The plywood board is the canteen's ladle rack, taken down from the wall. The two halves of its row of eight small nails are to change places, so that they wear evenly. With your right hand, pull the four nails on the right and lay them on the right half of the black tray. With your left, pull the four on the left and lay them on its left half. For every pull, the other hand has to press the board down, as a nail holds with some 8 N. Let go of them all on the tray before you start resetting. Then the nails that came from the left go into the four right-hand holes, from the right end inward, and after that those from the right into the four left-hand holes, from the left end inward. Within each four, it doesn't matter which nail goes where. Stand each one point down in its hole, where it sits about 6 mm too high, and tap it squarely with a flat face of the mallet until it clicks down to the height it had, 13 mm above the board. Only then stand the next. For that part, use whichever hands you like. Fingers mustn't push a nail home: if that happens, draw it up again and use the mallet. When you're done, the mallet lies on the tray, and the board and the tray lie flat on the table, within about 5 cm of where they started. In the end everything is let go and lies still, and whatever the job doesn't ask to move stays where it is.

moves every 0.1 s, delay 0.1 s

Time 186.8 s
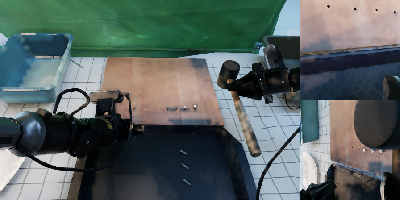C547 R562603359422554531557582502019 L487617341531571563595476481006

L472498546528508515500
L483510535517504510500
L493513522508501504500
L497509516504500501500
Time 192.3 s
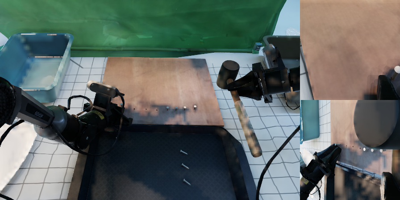C547 R562603359421553530557582504019 L478627364526555580595502467017

L502493506503499499500
L502493505
L501490503
L500487500
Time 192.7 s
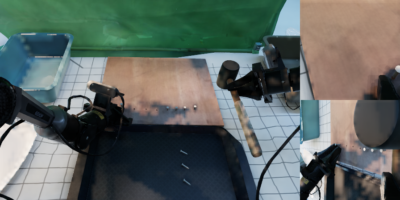C547 R562603359421553530557582504019 L478627364526555580595502468017

L497478492
L494470484
L493473481
L493479481
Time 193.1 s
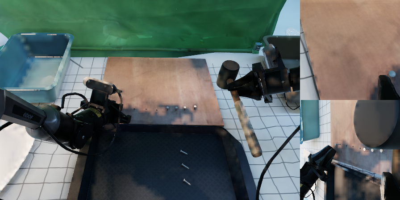C547 R562603359421553530557582504019 L478622363526552581595502468017

L495488487
L498494492
L499497496
L500498497
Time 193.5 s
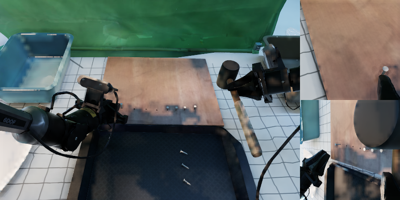C547 R562603359421553530557582504019 L476617359526552581595502468017

L500498497
L500498497
L500498498
L501499498
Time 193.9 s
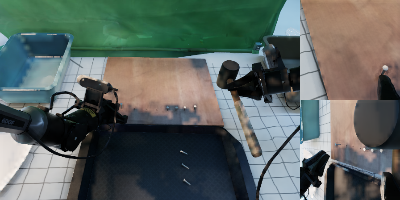C547 R562603359421553530557582504019 L476617359526552581595502468017

hold
hold
hold
hold
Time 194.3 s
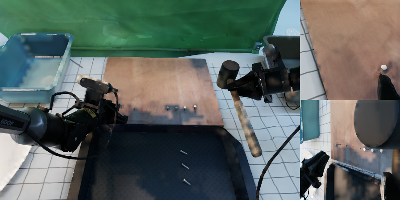C547 R562603359421553530557582504019 L476617358526553581595502468017

R491500499499499500490 L500499496496498497500
R482499498499497500490 L501499492492495493500
R460499496498492500490 L504498483483488485500
R441498494497488499490 L506497475475481478500
R426498492497485499490 L507496469468475473500
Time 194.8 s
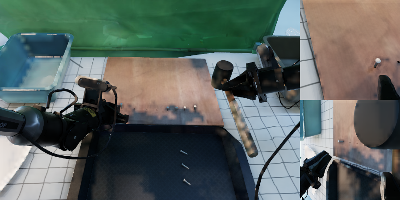C547 R555602359419553525556583505019 L477616355525559577596491475017

R420499491497485499490 L508494467465471471500
R418499491499485499490 L508493466463467471500
R418499492500486498490 L509493465461466471500
R418498493501487499490 L509493465459463474500
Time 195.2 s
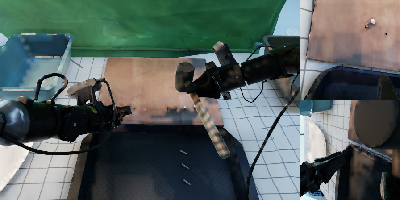C547 R529602356416554508554583514019 L479615343524578558590459517017

R419498493501488499490 L509493464459464477500
R422498494502490500490 L509493463457462479500
R426498494503492500490 L509493463455461482500
R443498497503495501490 L508493465454462486500
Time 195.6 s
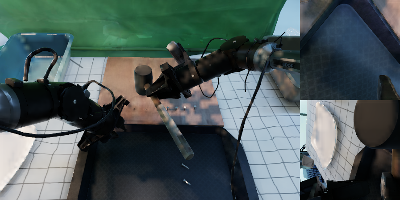C547 R503602353416554495552582523019 L482613331528591530560459568017

R458498499503497501490 L507493466454463489500
R478498501 L505497473462472493500
R491497505 L503500479470479497500
R496547507502502500490 L501502490483489499500
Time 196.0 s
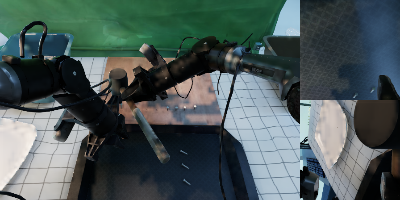C547 R490602351416553490549583527019 L484610321535594500526491596017

R496597508502502500490 L500503496491494500500
R497537505502503499490 L499503500495497500500
R501456500501503498490 L499503501497498500500
R510433501499505498490 L499503502497498501500
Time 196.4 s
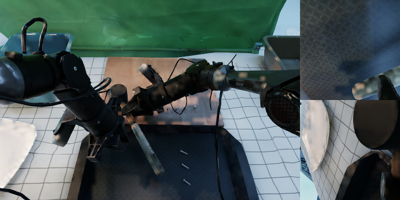C547 R489617351416553490548583529019 L485609319536593494520499598017

R517447503500505499490 L499503502
R537475505501506500490 L506505499498501501500
R557496508498509498490 L514506496498505501500
R573502509498512498490 L533510489498512501500
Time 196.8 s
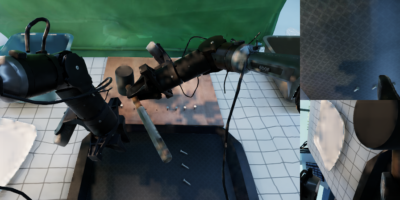C547 R496602352416554494551582525019 L486610319536593492519502598017

R580499510499513499490 L548513484498518501500
R581496510501514500490 L561517478498521501500
R579494509502514501490 L567519476499523501500
R579495508503515501490 L567519476500521500500
